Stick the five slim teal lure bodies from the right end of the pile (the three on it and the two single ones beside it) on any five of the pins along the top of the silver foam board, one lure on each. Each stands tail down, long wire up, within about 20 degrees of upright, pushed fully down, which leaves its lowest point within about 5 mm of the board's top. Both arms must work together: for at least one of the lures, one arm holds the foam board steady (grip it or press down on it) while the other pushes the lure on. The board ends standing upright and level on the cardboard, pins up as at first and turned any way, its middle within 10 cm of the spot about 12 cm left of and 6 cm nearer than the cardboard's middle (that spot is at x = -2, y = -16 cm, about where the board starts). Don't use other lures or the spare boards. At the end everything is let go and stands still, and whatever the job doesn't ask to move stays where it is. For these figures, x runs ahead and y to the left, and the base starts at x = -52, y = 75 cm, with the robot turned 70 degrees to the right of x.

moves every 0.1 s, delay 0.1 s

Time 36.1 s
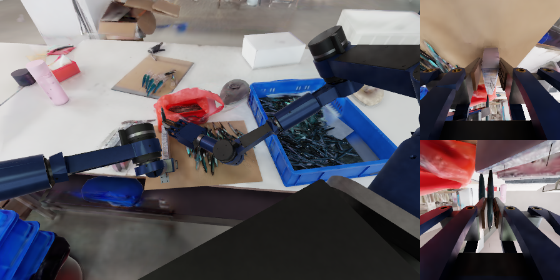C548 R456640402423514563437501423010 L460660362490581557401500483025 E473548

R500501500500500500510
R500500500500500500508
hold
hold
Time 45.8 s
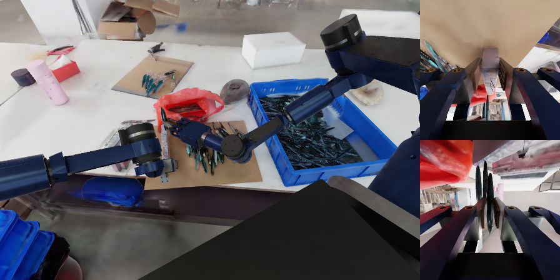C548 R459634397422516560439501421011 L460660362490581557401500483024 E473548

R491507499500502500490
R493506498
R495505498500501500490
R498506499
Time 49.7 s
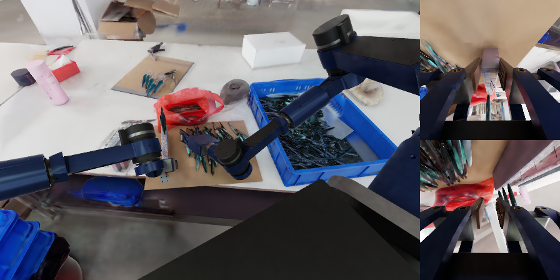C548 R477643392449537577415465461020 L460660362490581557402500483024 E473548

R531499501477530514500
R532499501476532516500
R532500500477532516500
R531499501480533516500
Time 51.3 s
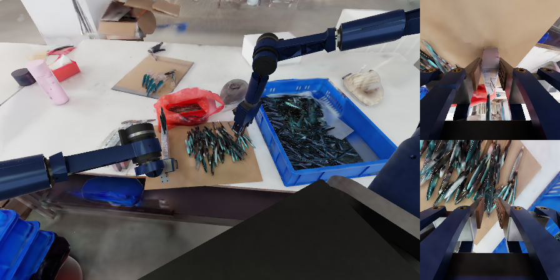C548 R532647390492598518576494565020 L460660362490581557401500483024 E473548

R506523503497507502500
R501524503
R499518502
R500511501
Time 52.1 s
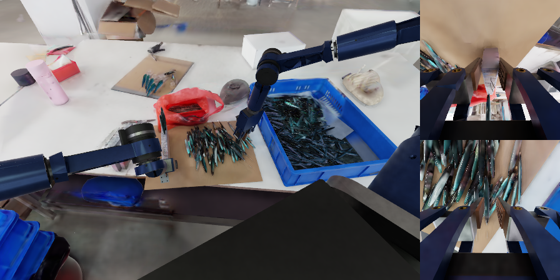C548 R534658392490598514582500558020 L460660362490581557402500483024 E473548

R500503500
R499505500
R498508499
R497510499
R498512499
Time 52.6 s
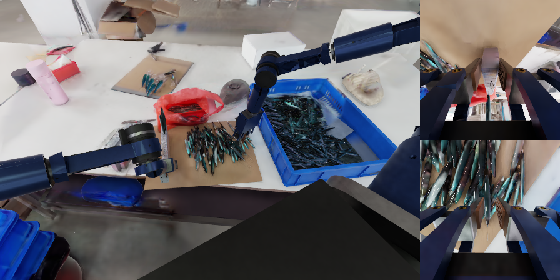C548 R533660392490598514582500558020 L460660362490581557402500483024 E473548

R498512499
R499510499
R499507500
R500504500
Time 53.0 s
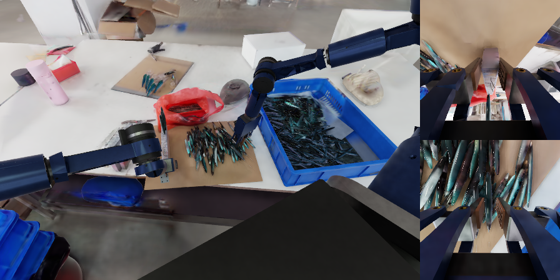C548 R532665391490598514582500558020 L460660362490581557402500483024 E473548

R500503500
hold
hold
hold
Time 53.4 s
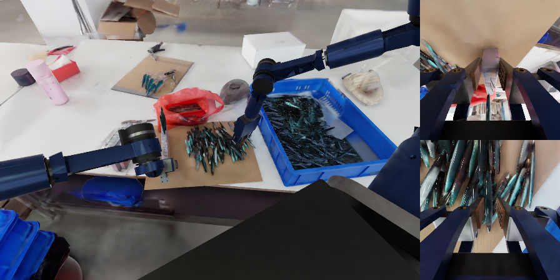C548 R532666392490598514582500558020 L460660362490581557402500483024 E473548

hold
R500500500500500500481
R500500500499500500481
R500500500499500500490
R500500500500500500490
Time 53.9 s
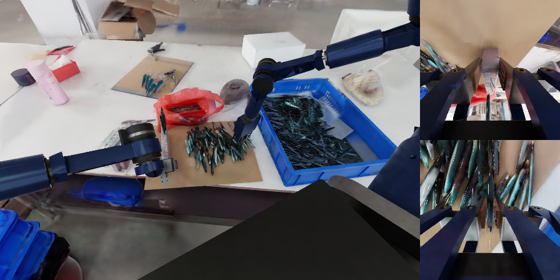C548 R532665392490599514582500558011 L460660362490581557402500483024 E473548

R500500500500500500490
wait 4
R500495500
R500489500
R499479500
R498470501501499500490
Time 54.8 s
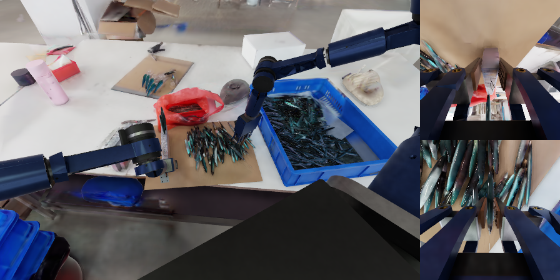C548 R533663391491599514582500558011 L460660362490581557402500483024 E473548

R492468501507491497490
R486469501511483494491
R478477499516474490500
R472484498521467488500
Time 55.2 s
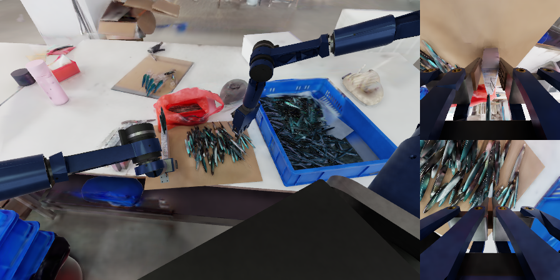C548 R529650392495597524569486571000 L460660362490581557402500483024 E473548

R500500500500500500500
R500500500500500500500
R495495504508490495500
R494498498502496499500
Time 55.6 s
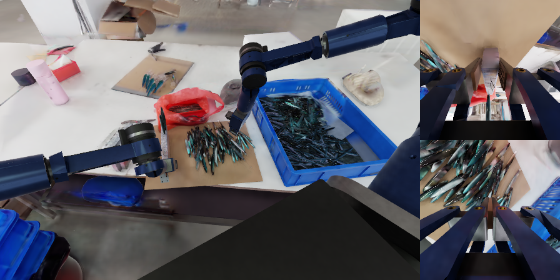C548 R526647392497594535554472580000 L460660362490581557402500483024 E473548

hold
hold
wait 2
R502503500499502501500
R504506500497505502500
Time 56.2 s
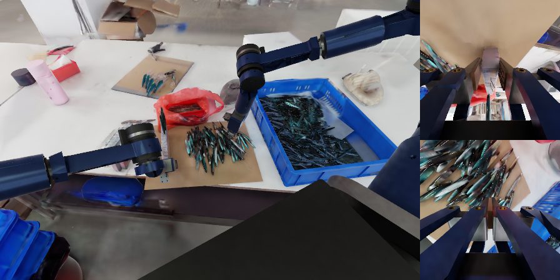C548 R524647392496593535552472580000 L460660362490581557402500483024 E473548

R509512501492511505519
R513517501489515507519
R516519501489517507516
R516520501488518507500
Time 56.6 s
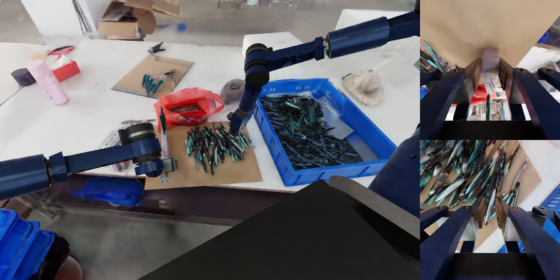C548 R528652392493597525567486573017 L460660362490581557402500483024 E473548

R513514501491513505500
R509508501495508503500
R504504501498503501500
hold
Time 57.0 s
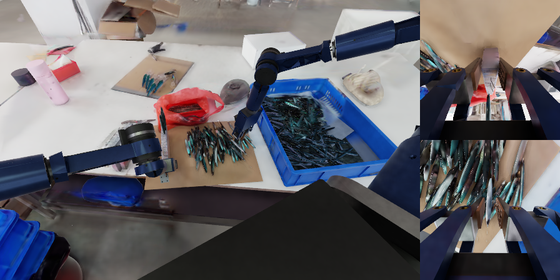C548 R532657392490598515579499561018 L460659362490581557402500483024 E473548

hold
hold
R500503499500502500500
R500506499
R500509498500502500500
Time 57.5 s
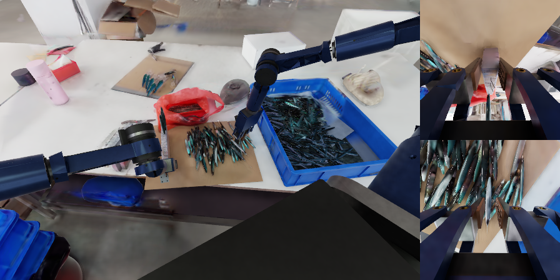C548 R532658392490598515580500559018 L460659362490581557402500483024 E473548

R500510498500504500500
R499512499500503500500
R499513499500502500500
R500510499
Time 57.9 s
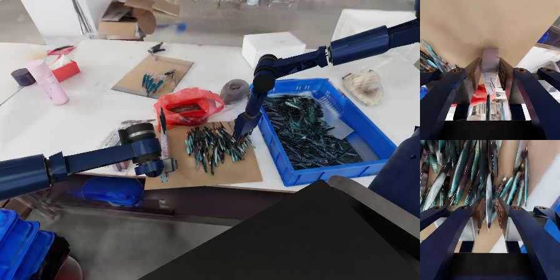C548 R532663392490598515583500556018 L460659362490581557402500483024 E473548

R499507500
R499504500
R500503500
hold
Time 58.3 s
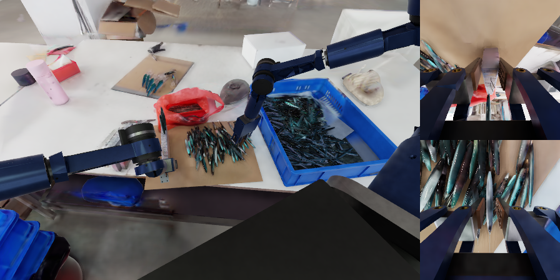C548 R532665392490598515583500555018 L460659362490581557402500483024 E473548

hold
hold
hold
R500500499500500500482
R500500499500500500482
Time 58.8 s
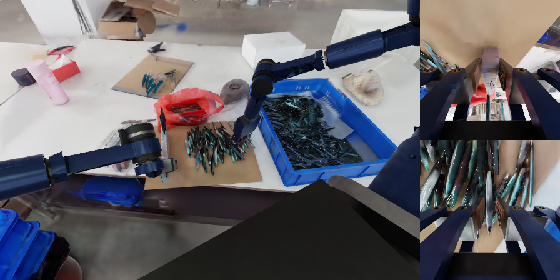C548 R532666392490598515583499555015 L460659362490581557402500483024 E473548

R500500501500500500490
R500500500500500500490
R500500499500500500490
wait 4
R500494500
R500488500
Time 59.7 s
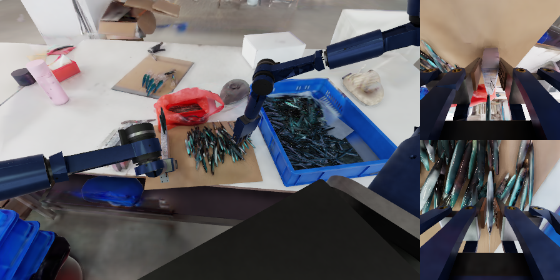C548 R532665391491598515583499555011 L460659362490581557402500483024 E473548

R498477502501499500490
R497468502501498499490
R492468502506491497490
R487471501510484495490
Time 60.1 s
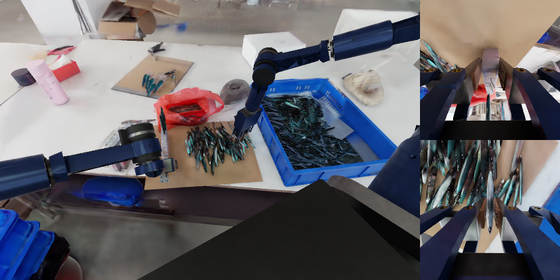C548 R532655392492598517581496558011 L460660362490581557402500483024 E473548

R479479499515475491490
R472485498520467488490
R468488497522462486490
R467490497523461485490
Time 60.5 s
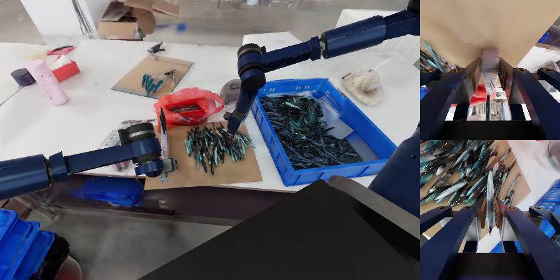C548 R523647392496592539548468581011 L460659362490581557402500483024 E473548

R468491495522461484490
R466491493521461484490
R467490495522462484490
R468492494522462484490
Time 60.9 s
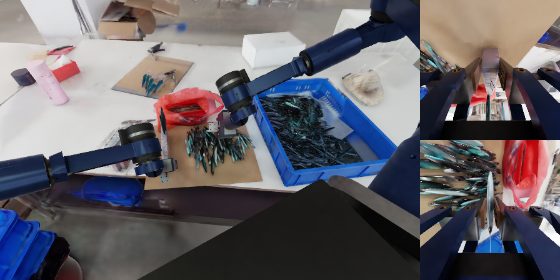C548 R508641392486576564485434574011 L460659362490581557402500483024 E473548

R470493494522465484490
R473493495522468485490
R471492495523466485490
R471492495525466485490
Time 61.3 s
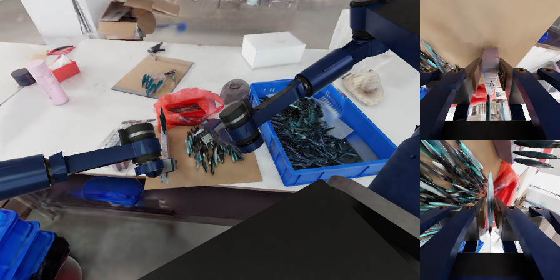C548 R495636390464557574438426526011 L460659362490581557402500483024 E473548

R471491496527467485490
R472493496527467486490
R472493495528468487490
R473491497530469488490
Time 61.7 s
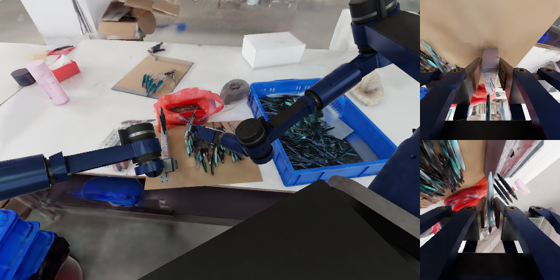C548 R480632387436537567426446460011 L460659362490581557402500483024 E473548

R474493497531471490490
R473494497531473492490
R475498497524480494490
R480503501518488496490
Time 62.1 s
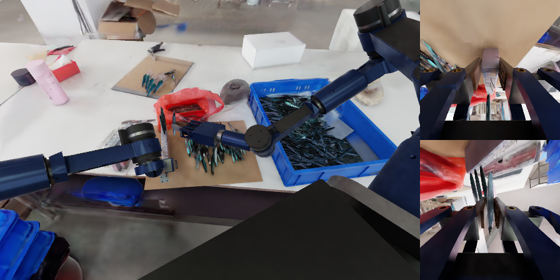C548 R468628386415521549448486416011 L460659362490581557402500483024 E473548

R483508501511495498490
R486512500504500499490
R489510499
R494507499500501500490
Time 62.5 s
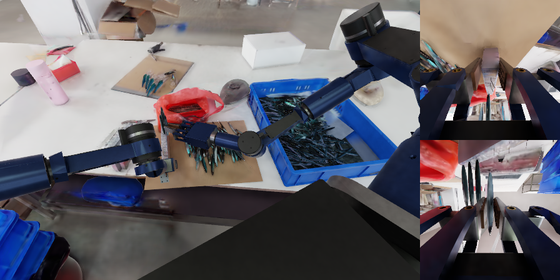C548 R461631386412517545455501411011 L460659362490581557402500483024 E473548

R497503500
R499501499
hold
hold
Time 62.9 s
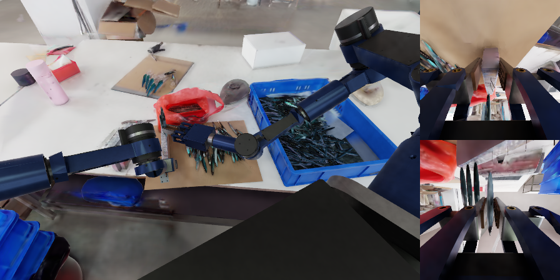C548 R460633386413517546454500411011 L460659362490581557402500483024 E473548

R499502500500501500490
R499504500
R498507499500502500490
R497510500500503500490
R497509499
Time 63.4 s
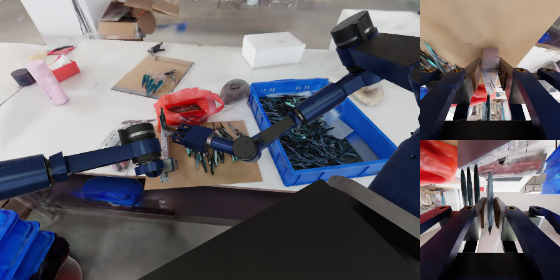C548 R459635386414517548451501413011 L460659362490581557402500483024 E473548

R499506499
R500506500
R500507500
R500505499
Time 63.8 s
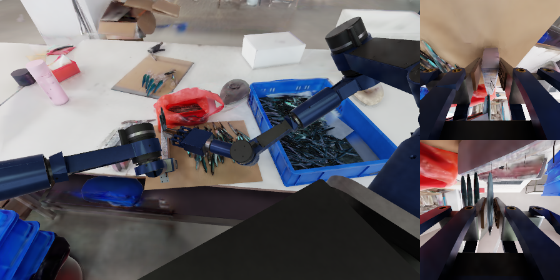C548 R458638386414518549451500413011 L460659362490581557402500483024 E473548

R500503499
hold
hold
hold
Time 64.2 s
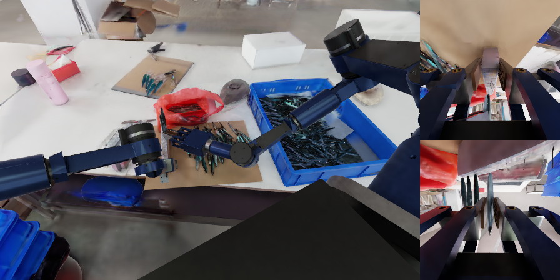C548 R458639386414517549451501413011 L460659362490581557402500483024 E473548

hold
R500502500
R500503500
R500505500
R500508500
R500507500
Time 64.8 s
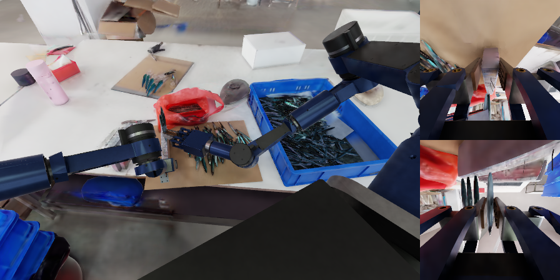C548 R458640386414517549451501413011 L460660362490581557402500482024 E473548

R501505500
R501503500
hold
hold
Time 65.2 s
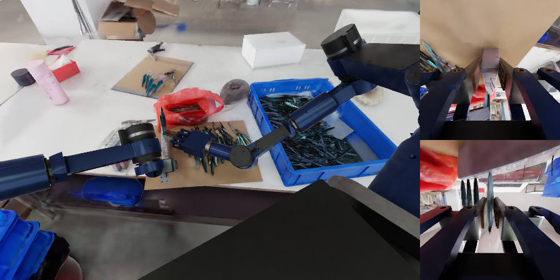C548 R458641386414516549451501413011 L460660362490581557401500483024 E473548

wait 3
R500500500
hold
R500500500500500499514
R500501500500500499509
R501501500500500500507
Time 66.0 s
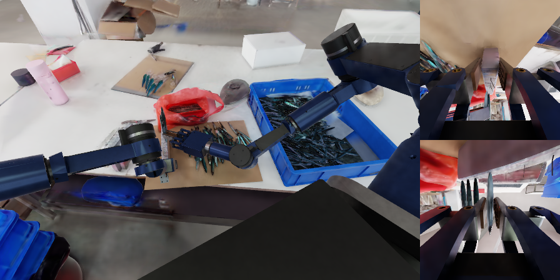C548 R458641386414517549451501413016 L460660362490581557402500482024 E473548

hold
hold
hold
R503500498
R507499496
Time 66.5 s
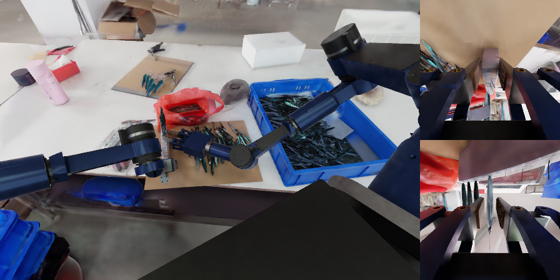C548 R459642385415518549451500413020 L460660362490581557402500482024 E473548

R514499494498502500500
R519499493496504501500
R524500493488510502500
R529501495481516504500
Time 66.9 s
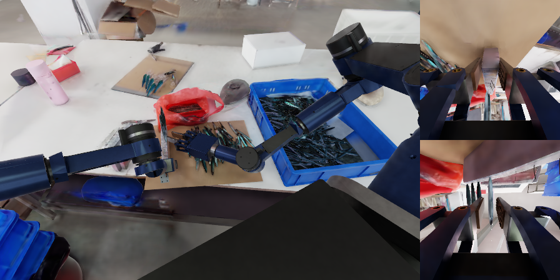C548 R465641383417520552446495416020 L460660362490581557402500482024 E473548

R529500498475522507500
R530501501471527509500
R529501499470529511500
R529501500471531512500
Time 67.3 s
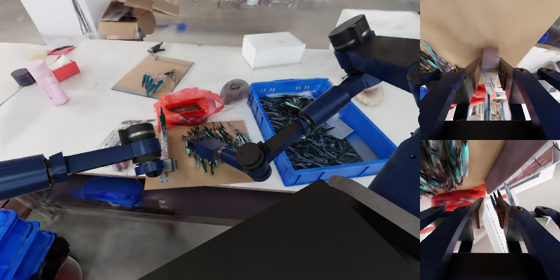C548 R480643383437536569423459451020 L460660362490581557402500482024 E473548

R526499500474531513500
R525500500476530514500
R527500501476532516500
R527499501476535517500
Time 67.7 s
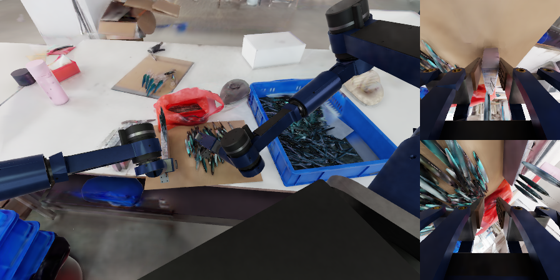C548 R493644383463555575427433513020 L460660362490581557402500482024 E473548

R528500501477536517500
R527498503479536518500
R529500502479538518500
R529499503479539518500
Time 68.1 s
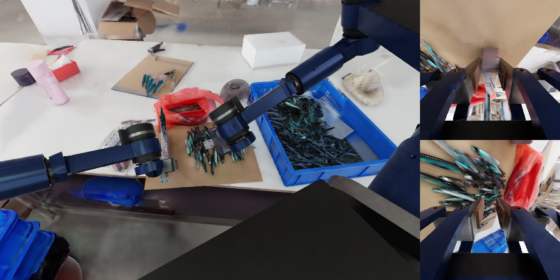C548 R506644382485574566471433569020 L460660362490581557402500482024 E473548

R528499503480537517500
R529499504482536515500
R530499505481538516500
R530500503479540517500
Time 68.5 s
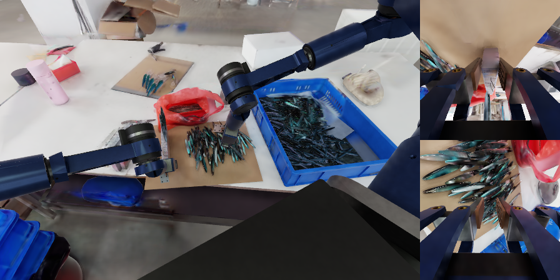C548 R518645382496589545533459585020 L460660362490581557402500482024 E473548

R529503503480537514500
R526505504482533512500
R519513505487524509500
R512521505492516505500
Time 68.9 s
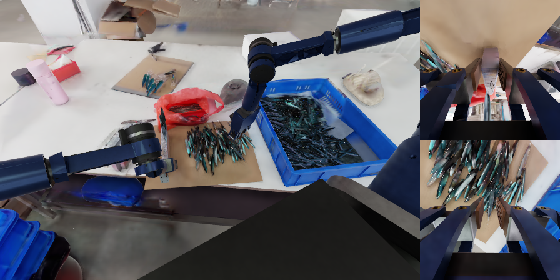C548 R528646383492598520578493562020 L460660362490581557402500483024 E473548

R506524504496508502500
R501523503
R500517501
R500512500
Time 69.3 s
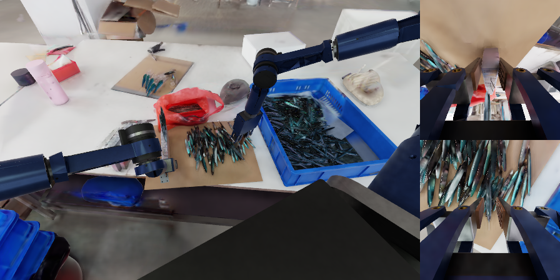C548 R530655384490598515584500554020 L460660362490581557402500482024 E473548

R500506501
hold
hold
hold
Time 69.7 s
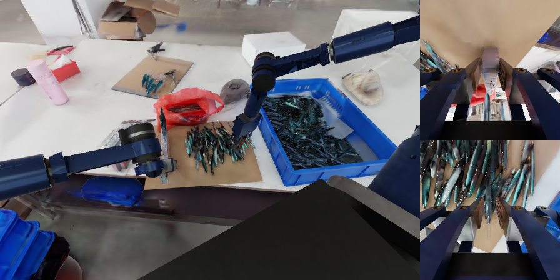C548 R530658385491598515585500553020 L460660362490581557402500482024 E473548

hold
R500503500
R500505499
R499508499
R499510500
R499512500
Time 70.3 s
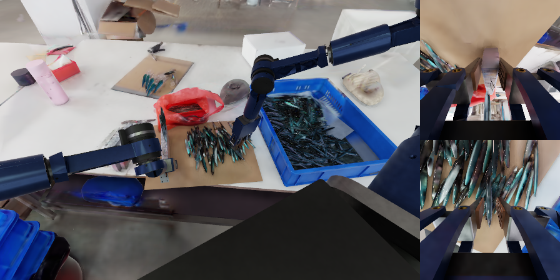C548 R529660385490598515584500554020 L460660362490581557402500482024 E473548

R499513500
R499510500
R500506500
R500504500
